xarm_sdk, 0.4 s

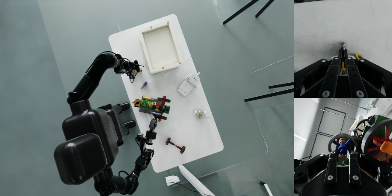R 367 -5 197, 52 86 1, 23 -13 -96, 24. L 304 373 15, 12 -2 -99, 7 100 -1, 7. Camera 334 84 1414, 1 4 -100, 95 -32 0
right.set_servo_cartesian([366.6, -5.5, 197.1, -89.7, -15.5, -31.2])
right.set_gripper_position(233)
left.set_servo_cartesian([303.9, 373.3, 14.5, -179.3, 6.8, 175.9])
left.set_gripper_position(72)

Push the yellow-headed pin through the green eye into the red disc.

right.set_servo_cartesian([366.4, -5.6, 197.0, -89.6, -15.4, -31.2])
right.set_gripper_position(198)
left.set_servo_cartesian([292.1, 367.1, 52.2, -179.4, 7.0, 175.9])
left.set_gripper_position(0)
